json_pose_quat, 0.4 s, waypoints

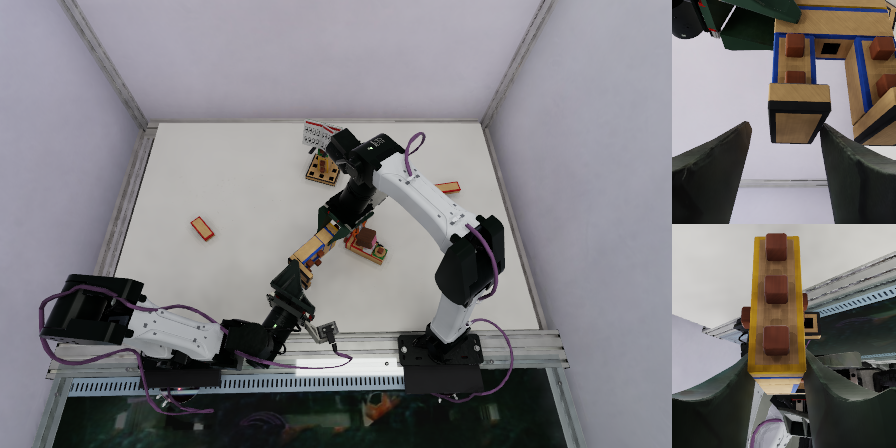R 218 -38 205, -12 31 -94, -71 -69 -14, 31. L 136 30 205, 85 -52 2, 8 10 -99, 49. Camera -154 -36 928, 48 -3 -88, -2 -100 2
{"right": {"position": [0.218, -0.038, 0.205], "rotation": [0.124, -0.912, 0.372, 0.117], "gripper": 0.031}, "left": {"position": [0.136, 0.030, 0.205], "rotation": [0.387, -0.305, 0.631, -0.599], "gripper": 0.049}}

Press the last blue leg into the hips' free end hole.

{"right": {"position": [0.217, -0.037, 0.206], "rotation": [0.124, -0.913, 0.372, 0.115], "gripper": 0.000}, "left": {"position": [0.102, 0.056, 0.205], "rotation": [0.396, -0.305, 0.635, -0.589], "gripper": 0.050}}
